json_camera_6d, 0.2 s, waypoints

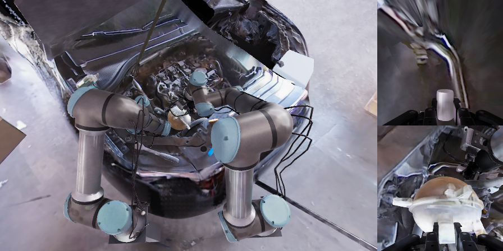R -20 -84 1229, -21 40 89, -67 -73 17, 24. L -219 30 1414, 10 51 85, -88 45 -17, 25. Camera 1090, -1 -51 -86
{"right": {"position": [-0.020, -0.084, 1.229], "rotation": [-0.717, 0.560, -0.415, -0.666, -0.727, 0.170], "gripper": 0.024}, "left": {"position": [-0.219, 0.030, 1.414], "rotation": [0.472, 0.730, -0.494, -0.876, 0.450, -0.171], "gripper": 0.025}}

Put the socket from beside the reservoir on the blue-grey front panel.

{"right": {"position": [-0.019, -0.083, 1.229], "rotation": [-0.721, 0.560, -0.408, -0.663, -0.728, 0.171], "gripper": 0.000}, "left": {"position": [-0.224, 0.017, 1.388], "rotation": [0.474, 0.725, -0.499, -0.875, 0.450, -0.178], "gripper": 0.000}}
